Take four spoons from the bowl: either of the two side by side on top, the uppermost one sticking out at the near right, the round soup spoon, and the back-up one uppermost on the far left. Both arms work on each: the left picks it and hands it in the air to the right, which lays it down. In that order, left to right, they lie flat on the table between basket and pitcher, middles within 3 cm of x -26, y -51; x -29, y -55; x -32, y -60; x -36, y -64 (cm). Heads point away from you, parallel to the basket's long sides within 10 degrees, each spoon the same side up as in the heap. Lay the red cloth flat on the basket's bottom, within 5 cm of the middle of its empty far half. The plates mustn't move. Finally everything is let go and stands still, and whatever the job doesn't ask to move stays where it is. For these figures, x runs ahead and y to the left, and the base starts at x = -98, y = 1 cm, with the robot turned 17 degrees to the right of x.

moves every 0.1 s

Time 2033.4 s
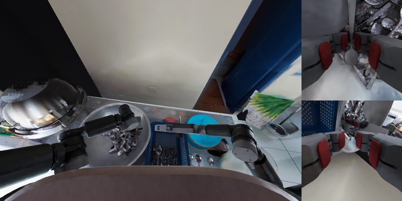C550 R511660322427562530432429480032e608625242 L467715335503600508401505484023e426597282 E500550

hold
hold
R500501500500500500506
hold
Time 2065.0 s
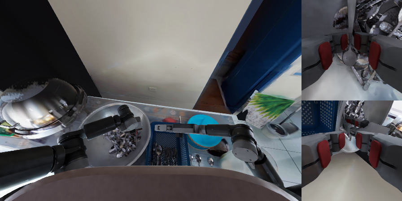C550 R511660322427562530432429480032e609624242 L466715334504600508402505481023e425599280 E500550

L500502500
L500502501
L500502500
L500502500
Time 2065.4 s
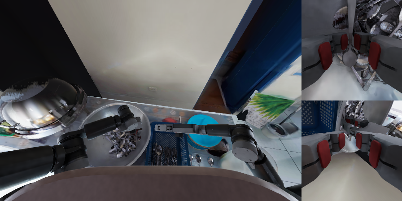C550 R511660322427562530432429480030e609624242 L466716334504600508402505481023e425599280 E500550

L500502500
L500502500
R500500500500500500506 L500502500
L500502500
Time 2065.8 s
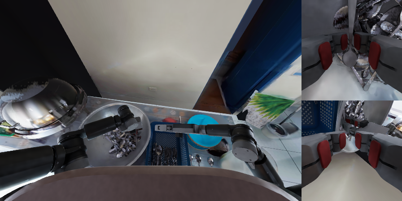C550 R511660322427562530432429480028e609624242 L467716334504600508402505481023e425599280 E500550

L500503500
R500501500500500500505 L500503500
L500500500
hold
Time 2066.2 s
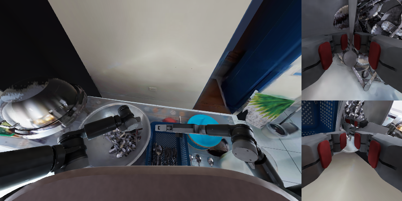C550 R511660322427562530432429480029e609624242 L467716335504600509402505481023e426599281 E500550

R500500500500500500506
hold
hold
R500501500500500500506
